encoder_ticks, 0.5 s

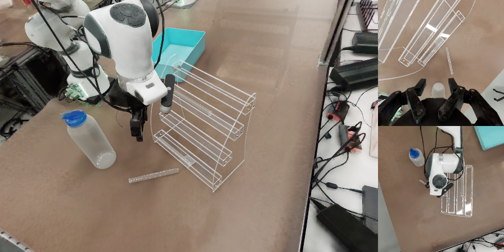R joints -13 12 -12 -116 -6 119 -43, 486 -251 187, -18 -6 -98, 38 -93 -1, 63. Camera 875 -596 734, -35 55 -75, 90 41 -12
1905,2186,1911,731,1977,3405,1563,63

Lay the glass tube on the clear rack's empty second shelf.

1870,2266,1898,730,1944,3492,1457,63
